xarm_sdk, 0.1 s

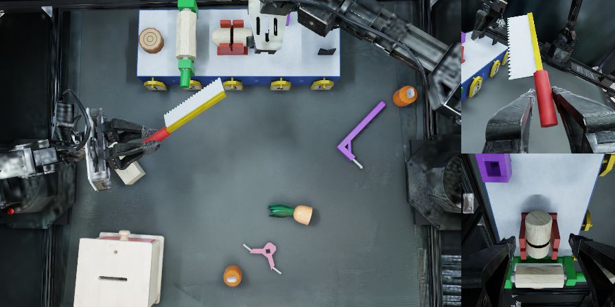R 300 -41 149, 4 17 -98, -100 1 -4, 59. L 77 137 215, 19 -97 -12, -87 -23 43, 18. Camera -5 -37 868, 8 6 -99, 0 -100 -6
right.set_servo_cartesian([300.1, -40.8, 148.6, -177.6, 10.1, -90.1])
right.set_gripper_position(820)
left.set_servo_cartesian([76.7, 136.7, 215.0, 105.5, -63.3, -2.6])
left.set_gripper_position(245)

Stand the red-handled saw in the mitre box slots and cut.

right.set_servo_cartesian([300.2, -40.7, 148.6, -177.7, 10.0, -90.0])
right.set_gripper_position(836)
left.set_servo_cartesian([99.4, 140.3, 237.5, 93.2, -51.1, 18.2])
left.set_gripper_position(43)
